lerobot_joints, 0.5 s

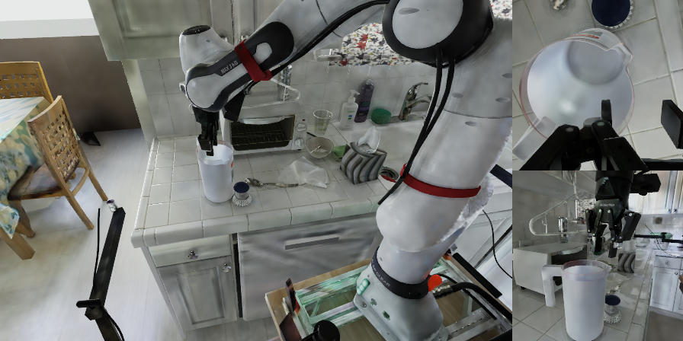R joints 12 6 24 -118 -10 128 -21, 484 332 452, 10 -3 -99, -89 45 -11, 42. Camera -216 437 925, 73 -26 -63, -34 -94 0
{"j1.pos": 12.3, "j2.pos": 6.2, "j3.pos": 24.4, "j4.pos": -118.0, "j5.pos": -9.6, "j6.pos": 128.5, "j7.pos": -21.0, "grip.pos": 50}

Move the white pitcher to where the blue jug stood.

{"j1.pos": 13.0, "j2.pos": 7.8, "j3.pos": 24.6, "j4.pos": -115.9, "j5.pos": -10.5, "j6.pos": 126.5, "j7.pos": -19.4, "grip.pos": 50}
